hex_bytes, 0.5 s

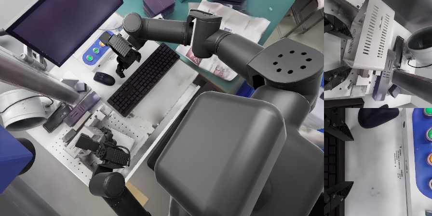R -163 822 349, -5 100 4, 66 0 75, 103. L -303 788 -14, -56 79 27, 44 0 90, 75. Camera 839, 0 99 16, 100 0 0

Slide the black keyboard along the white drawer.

6F48048848008008000AD74C8288487E57ED82E4F9
